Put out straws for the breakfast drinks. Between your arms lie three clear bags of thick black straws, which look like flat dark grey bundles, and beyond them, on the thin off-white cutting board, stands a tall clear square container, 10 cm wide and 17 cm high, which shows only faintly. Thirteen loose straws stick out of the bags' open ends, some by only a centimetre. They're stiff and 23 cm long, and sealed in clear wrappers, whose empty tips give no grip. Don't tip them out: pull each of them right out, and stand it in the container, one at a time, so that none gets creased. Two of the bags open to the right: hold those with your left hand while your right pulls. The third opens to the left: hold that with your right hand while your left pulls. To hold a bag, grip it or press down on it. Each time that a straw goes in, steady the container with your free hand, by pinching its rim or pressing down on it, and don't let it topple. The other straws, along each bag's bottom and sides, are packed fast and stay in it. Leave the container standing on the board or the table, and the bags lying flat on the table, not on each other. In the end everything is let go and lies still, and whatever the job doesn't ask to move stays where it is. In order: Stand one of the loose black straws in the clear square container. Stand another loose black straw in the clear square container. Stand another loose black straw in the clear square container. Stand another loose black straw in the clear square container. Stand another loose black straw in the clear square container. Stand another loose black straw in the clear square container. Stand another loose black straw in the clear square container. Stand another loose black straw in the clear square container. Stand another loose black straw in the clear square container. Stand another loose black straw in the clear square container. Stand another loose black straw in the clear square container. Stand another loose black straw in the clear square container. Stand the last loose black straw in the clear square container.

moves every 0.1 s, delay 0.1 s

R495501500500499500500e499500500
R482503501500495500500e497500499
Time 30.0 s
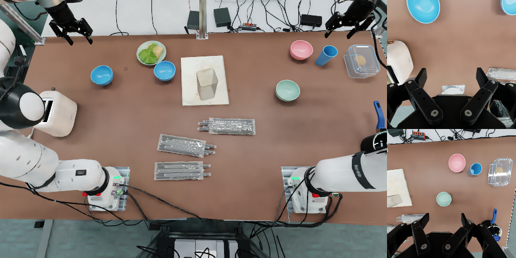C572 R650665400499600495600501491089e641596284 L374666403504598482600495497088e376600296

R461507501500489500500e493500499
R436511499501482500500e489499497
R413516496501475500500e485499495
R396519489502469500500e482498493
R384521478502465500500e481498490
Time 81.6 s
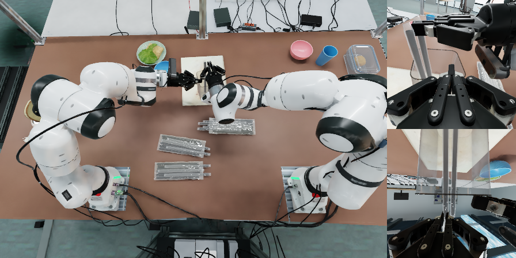C572 R516703405483516597402501483009e599611292 L507715385598521503507483402000e416615303

R493502502 L500515501
R495502503 L500515501
R498502503 L500515501
R500500503 L500515501
R502499502 L500515501
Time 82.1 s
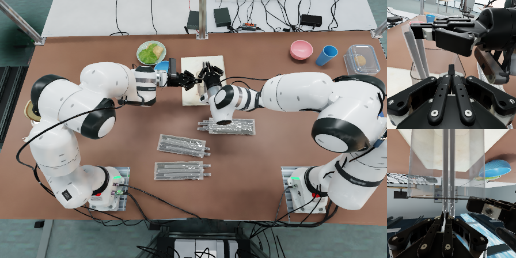C572 R514704405483514598402501483009e597613292 L507715385598521503507483402000e416615303

R502498501 L500515501
L500515501
L500515501
R501500498 L500515501
R501500498 L500515501
R501500498 L500515501
L500515501
R502500499 L500515501
R502500499 L500515501
R502500498499500500518 L500515501
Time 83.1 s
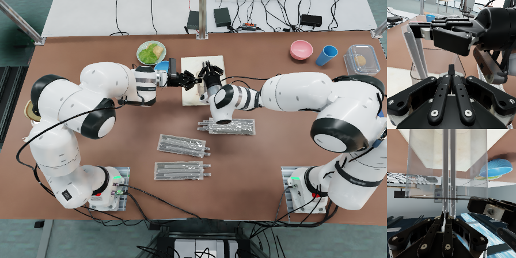C572 R514704406483513598401501483009e596613292 L507715385598521503507483402000e416615303

R502500497499500500518 L500515501
R502499496499500500518 L500515501
R503498495499500500508 L500515501
R505497485 L500515501
R508495474499501501500 L500515501
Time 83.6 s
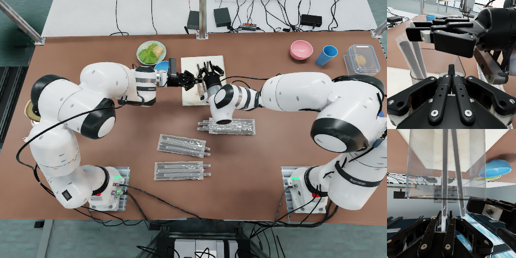C572 R514704405483514598402501482026e597613292 L507715385598521503507483402000e416615303

R513495462494504505500 L502505503500501500500
R519495454489508510500 L504494504501501499500
R522494450485511513500 L505481505502501498500
R522494449483511515500 L506468507503501496500
R523495449482512515500 L500465505504501496500
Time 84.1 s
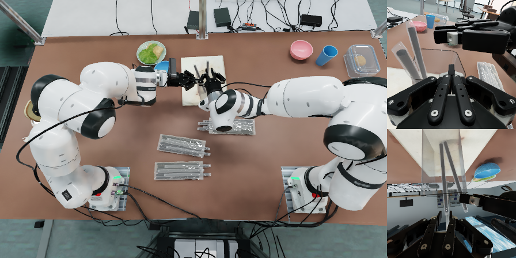C572 R516704393487523596401489489026e601608287 L508715385598521503507483402000e416615303

R523497450482512515500 L492464502503501495500
R523499450482512514500 L478471495502500497500
R521501450482513514500 L468478488502501497500
R520503450481513514500 L462484477501501499500
R519504450481514513500 L461487470500502500500
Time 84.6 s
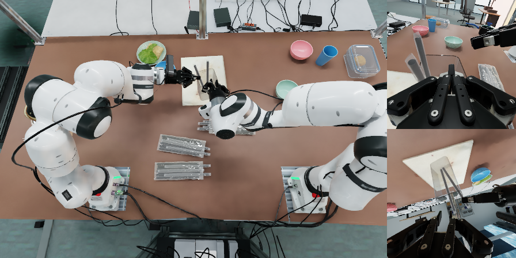C572 R521703375495544590405469509026e609601279 L504711387598520504507485401000e414613302

R518505451481514512500 L465490463499502501500
R517506452481514511500 L470490459499502501500
R515507452481514511500 L476493457499502502500
R514508453481514510500 L480496456499502503500
R513510453481514509500 L484498456499502505500
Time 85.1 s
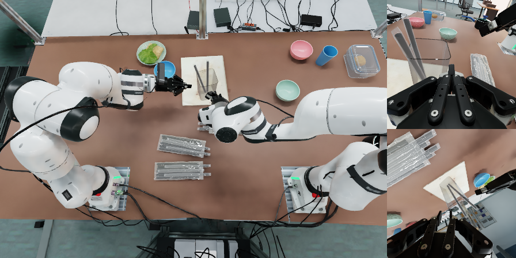C572 R525706358500565576417458536026e616597273 L492715376597525502507484402000e408607298

R512511453481514508500 L487499455499502506500
R510513454481514507500 L489499455499502506500
R509514455481515506500 L489499455499503505500
R507516456481515506500 L488499455499503505500
R505517456482515506500 L488500456499502505500
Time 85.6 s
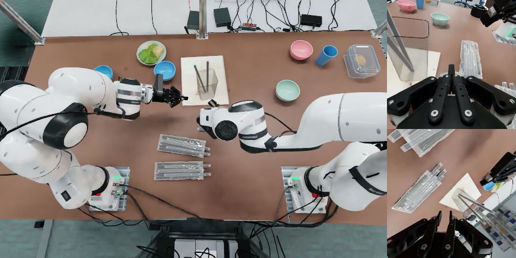C572 R527711342504582557433459563026e620595270 L488721361594534500506482402000e404603292

R504520457482516506500 L488500456499502505500
R502521457482517506500 L490499455499502505500
R500524458483518506500 L490499455499503505500
R498526458483519506500 L490499456499503505500
R495531459483520505500 L490499457500502505500
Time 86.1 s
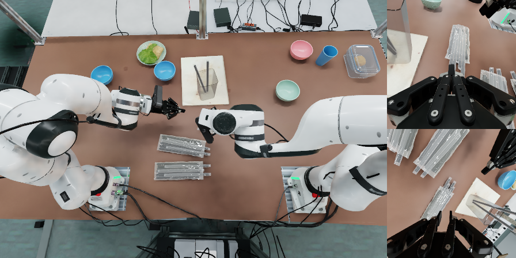C572 R527718328506593537454470583026e619595269 L483728346590543497506479402000e401600287

R492534460484521505500 L490499457500502505500
R489538462484522504500 L490499457499502505500
R486540463485523504500 L491498458499502504500
R484541464486523504500 L492498459499501504500
R481541466487523504500 L492499460499501504500
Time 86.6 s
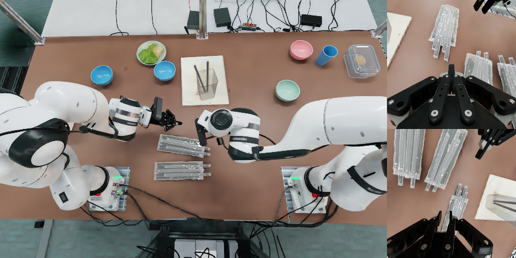C572 R524729315505598517481484597026e614597271 L478735331585552492505478403000e398598283

R479541468488523504500 L493499461499500504500
R478539471489522504500 L494499464499500503500
R482530478491516502500 L496495473
R484524482493512501500 L496496479500499501500
R486519485494509501500 L495497485500498501500
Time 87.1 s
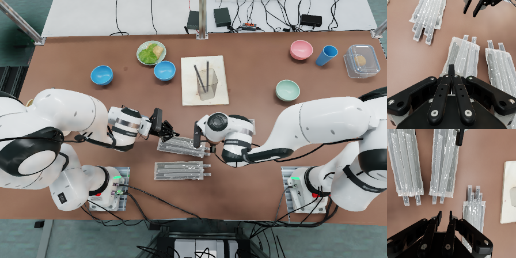C572 R519742307501600505508495600026e606601275 L474741318580559488504475403000e396597280

R487517486495508501500 L496498487500498502500
R489515487495506500500 L498497488
R491515488496504500500 L499496491500499500500
R492515490496503500500 L500496494
R493515490497502500500 L500496496500499500500
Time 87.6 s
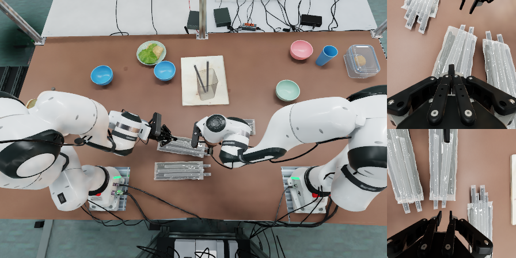C572 R517746305499600503516497599026e603603277 L471745313577563487505474404000e397597279

R494515491497502499500 L500497497
R494515491497501499500 L501498497
R494515492497501499500 L501499497500499500500
R494512493 L502499498
R494509494 L503498499
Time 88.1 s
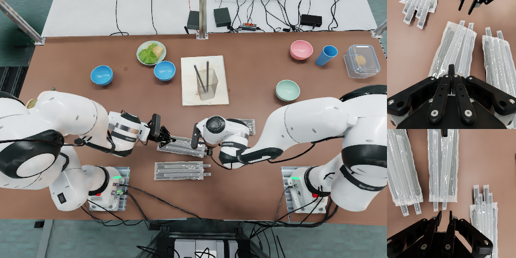C572 R517750304499600502517498598026e601605278 L469746312576564487506474404000e397597279

R495507494 L504497499
R495505495 L505496499
R495505494 L505496499
R495505494 L505496500
R496505494 L503496501
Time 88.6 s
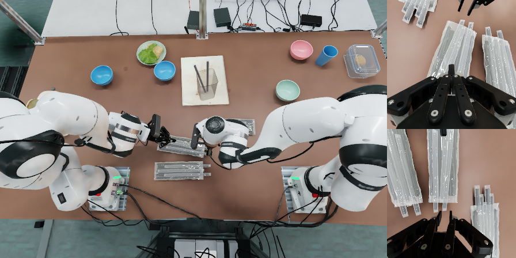C572 R516751304499600501517499598026e600605279 L469746312576564487506473404000e397597279

R497504495 L502497501
R499502496 L502497502
L501497502
R501498499 L501497501
R502498500 L501497501
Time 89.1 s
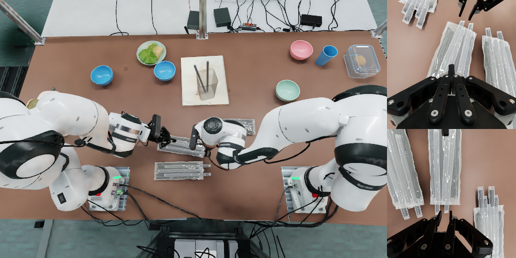C572 R515753302500600500518500598026e598606279 L470746312576564488507474404000e397597279

R502498501 L501497501
R502498501 L501497501
R502498501 L501497501
R502498501 L501497501
R502498501
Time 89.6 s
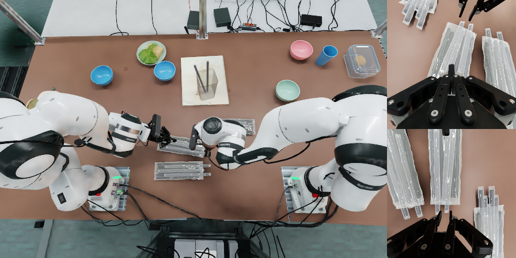C572 R515752302500600500518500598026e598606279 L470746312576564488507474404000e397596279

R502498501
R502498501
R502498501
R501498501
R501498501
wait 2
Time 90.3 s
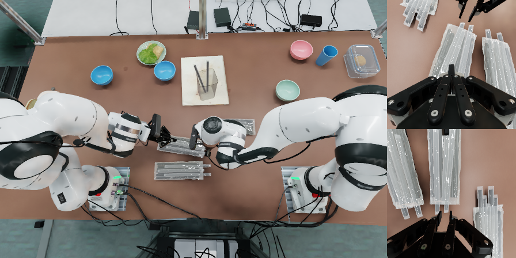C572 R515752303500600500518500598026e598606280 L470745312576564488507474404000e396596279

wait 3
R501510499500502500500 L496507497499500502500
R501518499500505500500 L492512495498500503500
R498526499500507500500 L490515494498500504500
R494533500500509500500 L490518493497500504500
R488531502501508501500 L491519494497500504500
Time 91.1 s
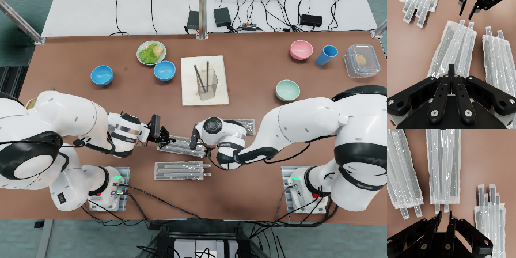C572 R516754302501600499521501598026e598607280 L468746311575565488507474404000e397596279

R483526505501506501500 L491520495497500504500
R482518506502504501500 L492520496497500504500
R484512506502503501500 L492520496497500504500
R487509505502502501500 L493518496497500504500
R489509504502502500500 L494516497498500503500
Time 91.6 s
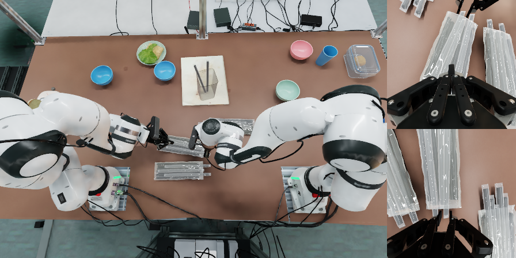C572 R514759302500600498525502597026e594610282 L466750310573567487508473404000e398597280

R491509503502502500500 L496513498498500502500
R491509503502502500500 L497512498
R493509502502502500474 L497512498
R495507502502501500474 L497512498
R498504502502500500474 L497512498
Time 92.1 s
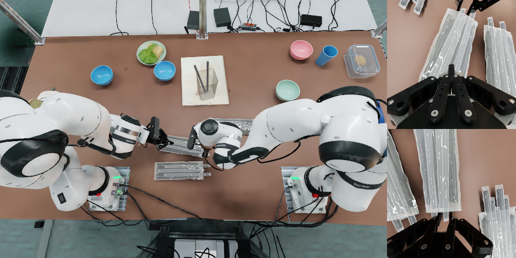C572 R512761302500600499527501596018e592611282 L465751310573567487508473404000e399597280

R500501502501499500491 L497512498
R502500502501499500491 L497512498
R502500502501499500491 L497511499
R505489498 L495511498
R507478493 L493511496
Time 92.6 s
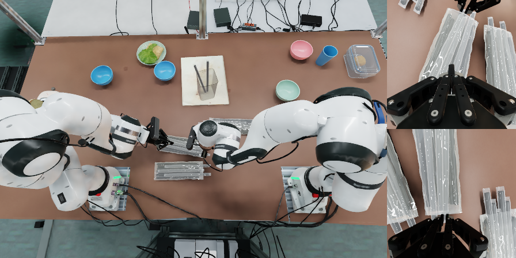C572 R511762303500600500527500596009e591612282 L465751309573567487509472404000e399597280

R517478491 L493510496
R529480489 L493510496
R544484486 L493510496
R554487484 L493510496
R558489484 L493510496
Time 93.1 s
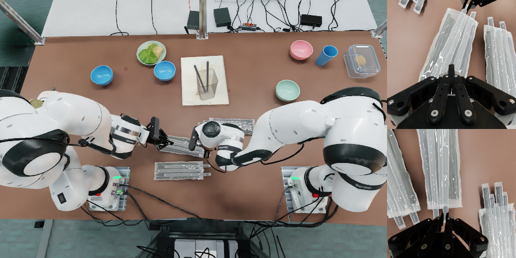C572 R516759301500600500526500597009e595609280 L465751309573567487509472404000e399597280

R559489485 L493510497
R560489488 L493510496
R560488491 L493510496
R560488492 L493510497
R560488492 L493510496
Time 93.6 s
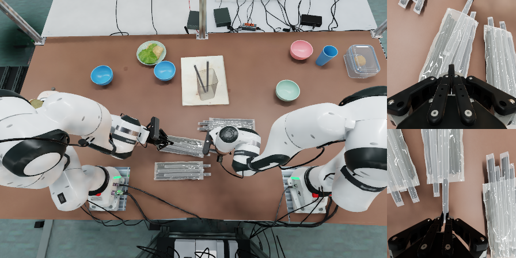C572 R533759296501600500526500596009e603603276 L465751309573567487509472404000e399597280

R559487490 L493510496
R558486488 L493510496
R558483490 L493510497
R558481492 L493510496
R557479497 L493510497
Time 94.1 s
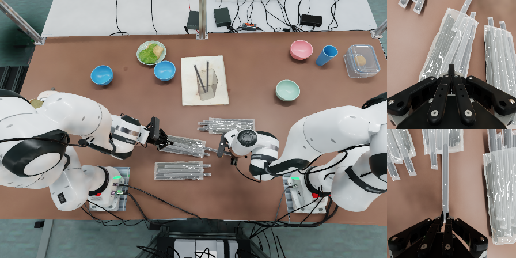C572 R550759292502600500527500596009e612598272 L465751309573567487509472404000e399597280

R555478501 L493510497
R542470500 L493510496
R531462498 L493510497
R519456497500498501491 L499500500500501500500
R512453497500497500491 L506489503502501497500
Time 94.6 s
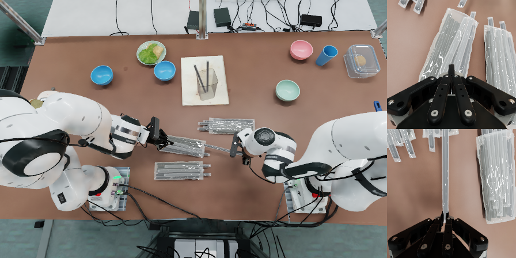C572 R563752292501600500527500596009e625594265 L465751309573567487509472404000e399597280

R505459499500494498491 L513476507503501494500
R500466502499492497491 L520464511505501491500
R495472505499491496491 L526452514506500488500
R496481504499493496491 L522456511506500489500
R490475515499488493491 L523450517506500488500
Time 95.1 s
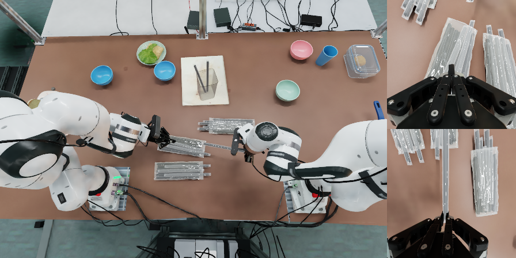C572 R562739293504600501521498598009e637592259 L469747312576564488507474404000e397597279

R485468526500483489491 L525446524506500487500
R481463533500481488491 L522450530506499487500
R478464537500481488491 L517456534505499488500
R480470536500482489491 L511464534504499490500
R482474536500482489491 L508469534503500491500
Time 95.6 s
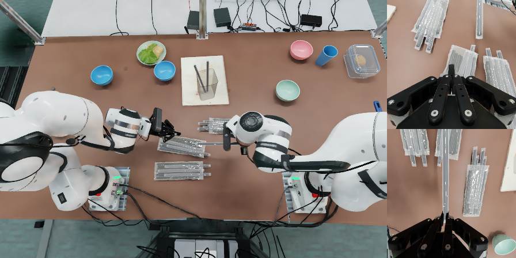C572 R554727302514599505502495600009e635592260 L477735319583555492506478403000e392595277

R483475535500482489491 L507472534503500492500
R484474534500482489491 L506475534502500493500
R483472534500482489491 L507478535502500493500
R483471534500481490491 L507480535501500494500
R483471533500482490491 L507483535501500494500
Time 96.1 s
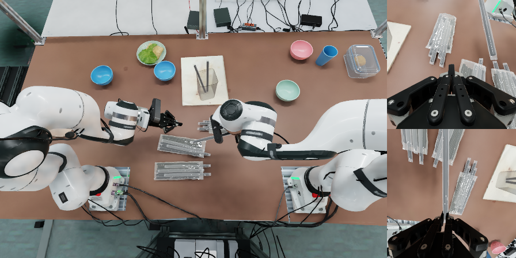C572 R547716315524596512480493598009e627593265 L480727330587548496506480402000e391595278

R483471533501481491491 L507484536501501495500
R483471534502481491491 L507484536501501495500
R484472532501481491491 L507484536500501495500
R485471532502481491491 L507484536500500494500
R484470533502481492491 L507484537501500494500
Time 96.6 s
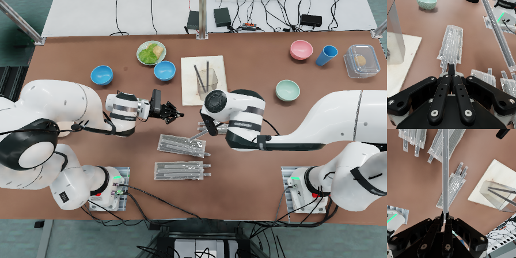C572 R540705327529593522458492591009e621595268 L483722341590543498507481402000e394596282

R485471531502482492491 L506484535501501495500
R485471532503482492491 L506483536501501495500
R485470533503481492491 L506482537501501495500
R487473531503482492491 L505483535501501495500
R487472532504482492491 L505483536501501495500
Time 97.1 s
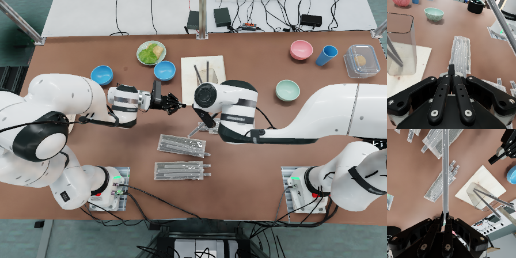C572 R533695340529589535439489578009e617596271 L486718352593536500507481402000e397598286

R488472534505481493491 L505483536501501495500
R489474531504482493491 L505484534500501495500
R489473533505482493491 L506483536500501495500
R487473535506481494491 L506483538501501495500
R488476532506483495491 L505484535501501495500
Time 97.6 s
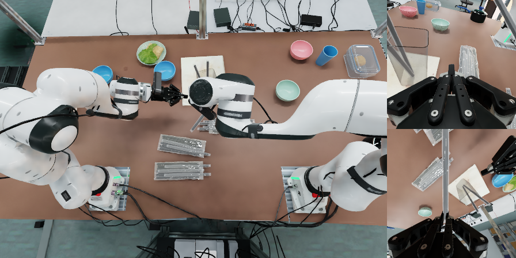C572 R527684352526583549423488563009e616597272 L488714363595530501507482402000e401601290

R489476534507482494491 L509483538501500495500
R489475536508481494491 L513482541501500494500
R492482527505485495491 L511485534501500495500
R493481528506485495491 L517486536502499495500
R492479532509484494491 L523487537502499494500
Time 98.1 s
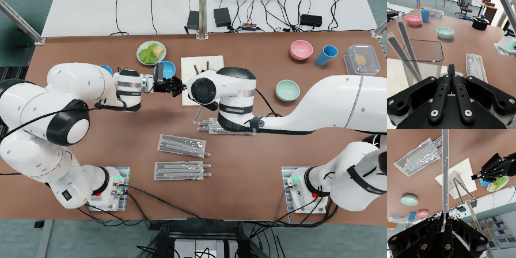C572 R523676364519576562412485544009e616597273 L492710374597525502506482402000e405605295

R492475537512482494491 L532489537502499494500
R493474539513481493491 L539492535502500494500
R495475540514481493491 L540495530502500495500
R497477540515481492491 L539497525502500496500
R500480539517482492491 L526496519
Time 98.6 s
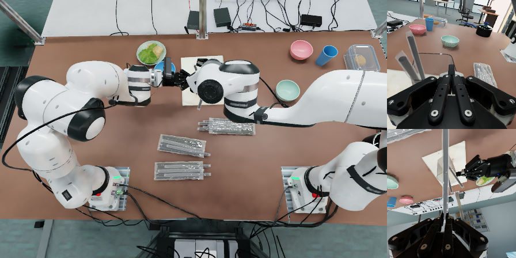C572 R518666379508562578404484522009e616597274 L504709383598520503507484401000e412611300

R502482538518482492491 L515494514
R504484537519484492491 L505491512
R506487534519486493491 L501488510
R506493523513490495491 L500487509
R506495518512492496491 L500487509
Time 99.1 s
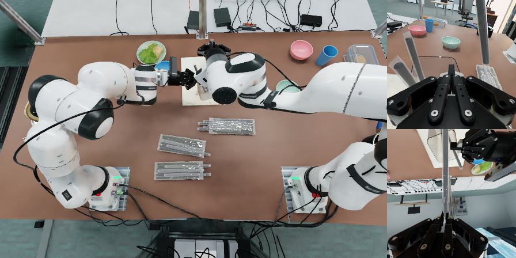C572 R517657395494538592400491497009e617597276 L509711385598519503506485401000e416614302

R506494516511493496491 L500488508
R506494515511494496491 L499491505
R507496514509495497491 L498495502
R507497512507496497491 L498497500
R507498510506497497491 L499498498
